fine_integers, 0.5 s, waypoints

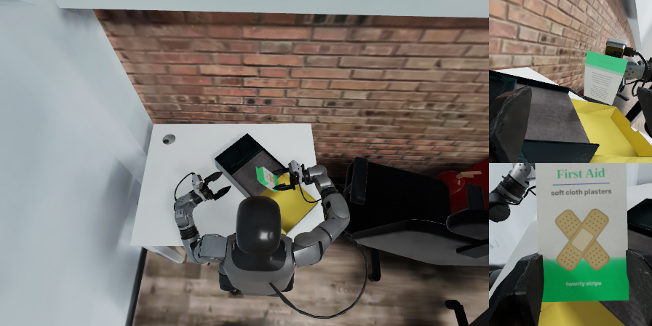R 287 -58 152, -15 98 -16, 98 13 -16, 58. L 262 135 192, 54 -83 17, -81 -46 35, 80. Camera -133 34 1103, 46 3 -89, 5 -100 -1
28721,-5790,15173,-12895,-12821,-9166,5814,26234,13510,19196,14991,-4854,14507,7980

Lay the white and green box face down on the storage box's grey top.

30103,-3401,17496,-11927,-9982,-10454,5082,28643,9978,20056,13142,-5098,13722,7980
